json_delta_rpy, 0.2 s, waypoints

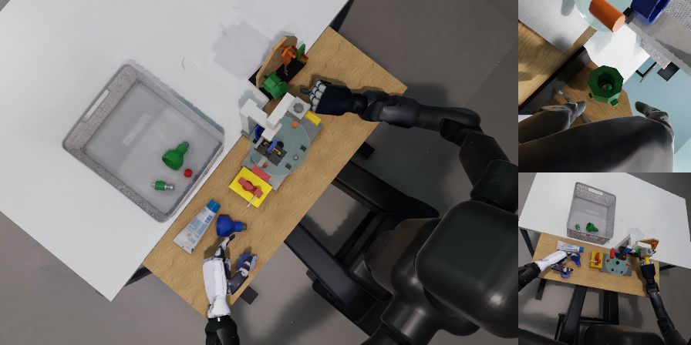R 473 -194 100, 85 25 -46, 18 69 71, 55, tips -30 88 162, -35 159 176, -32 94 110, -52 98 108, -68 101 103. L 352 218 129, -22 -91 -36, 94 -30 17, 58, tips -7 102 161, -6 181 165, 9 105 109, 27 109 111, 48 115 108. Camera 356 140 1351, 6 -8 -99, -81 -59 0

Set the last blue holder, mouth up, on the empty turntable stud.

{"right": {"position": {"x": 0.0, "y": -0.1, "z": -0.1}, "grip": 1.00, "thumb": {"thumb_x": 0.0, "thumb_y": 0.5, "thumb_z": -0.1}, "index": {"index_x": 0.0, "index_y": -0.4, "index_z": 0.0}}, "left": {"position": {"x": -13.4, "y": 29.4, "z": -20.9}, "rotation": {"roll": 7.1, "pitch": -2.9, "yaw": -2.4}, "grip": 0.99, "thumb": {"thumb_x": 0.1, "thumb_y": 0.8, "thumb_z": -0.1}, "index": {"index_x": 0.0, "index_y": -0.5, "index_z": 0.1}, "little": {"little_x": 0.0, "little_y": 0.0, "little_z": -0.1}}}
